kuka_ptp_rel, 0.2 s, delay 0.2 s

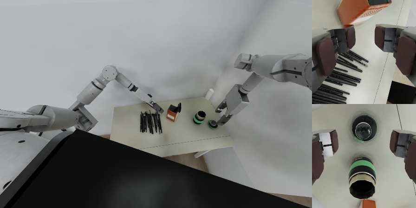R joints 13 110 60 46 -143 -65 -99, 581 -330 131, -1 0 -100, -100 0 1, 101. L joints -114 -71 120 -110 -61 87 -16, 494 121 149, 5 -68 -74, -55 -63 55, 45. Torso joints 342. Base. Head 18 53. Camera 59 19 833, 57 18 -80, 29 -96 -1

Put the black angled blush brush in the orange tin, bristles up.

L: PTP_REL {A1 -3.13, A2 -3.39, A3 5.14, A4 0.92, A5 5.54, A6 5.94, A7 -17.24}
L: GRIP(44.6)
